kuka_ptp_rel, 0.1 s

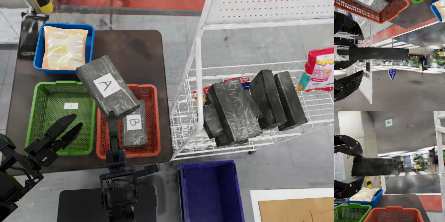R joints 32 -15 28 -123 -93 -23 8, 389 -113 186, 99 12 -5, -6 8 -99, 47. L joints 9 41 -43 -124 110 -9 -2, 378 -15 199, 73 -68 -9, 5 -8 100, 78. Camera 171 -218 867, 32 -10 -94, -5 -99 9

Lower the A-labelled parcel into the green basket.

R: PTP_REL {A1 0.01, A2 -0.03, A3 -0.04, A4 0.01, A5 -0.06, A6 0.02, A7 0.01}
R: GRIP(2.8)
L: GRIP(79.1)
